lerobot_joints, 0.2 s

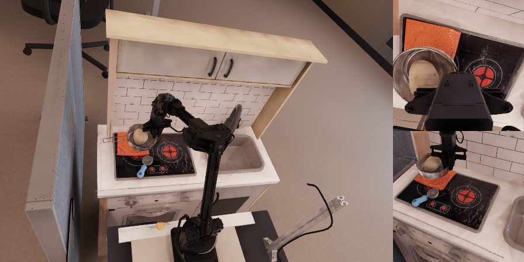R joints 12 24 3 0 62 -4, 352 74 85, 1 1 -100, 26 -96 -1, 6. Camera -207 237 764, 61 -33 -72, -20 -94 27
{"j1.pos": 12.0, "j2.pos": 24.0, "j3.pos": 2.6, "j4.pos": -0.3, "j5.pos": 62.4, "j6.pos": -4.3, "grip.pos": 11}

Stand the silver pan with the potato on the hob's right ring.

{"j1.pos": 8.1, "j2.pos": 25.9, "j3.pos": 0.7, "j4.pos": -0.7, "j5.pos": 63.5, "j6.pos": -24.1, "grip.pos": 0}
